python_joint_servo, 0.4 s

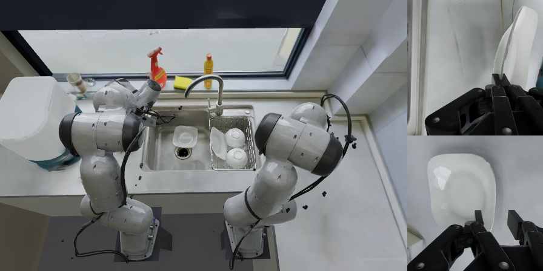R joints 5 8 -39 -149 -84 159 41, 363 -545 297, 4 -56 -83, -6 82 -56, 40. L joints -18 16 17 -130 40 133 -43, 502 340 316, -7 55 -84, -14 82 55, 4. Camera -147 -45 1421, 46 -1 -89, -2 -100 1
right.servo_j([0.080, 0.147, -0.680, -2.604, -1.474, 2.769, 0.722])
right.gripper.move(0.040)
left.servo_j([-0.322, 0.284, 0.291, -2.273, 0.704, 2.315, -0.758])
left.gripper.move(0.004)

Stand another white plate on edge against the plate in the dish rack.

left.servo_j([-0.321, 0.036, 0.240, -2.382, 0.542, 2.304, -0.527])
left.gripper.move(0.000)
